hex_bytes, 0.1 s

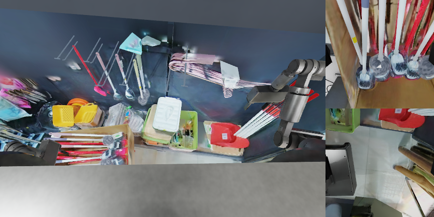R 529 695 405, 1 100 -4, 100 -1 2, 96. L -602 912 148, 14 99 -3, -14 5 99, 96. Base. Camera 1776, 0 87 50, 100 0 0

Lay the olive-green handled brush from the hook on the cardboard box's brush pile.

done
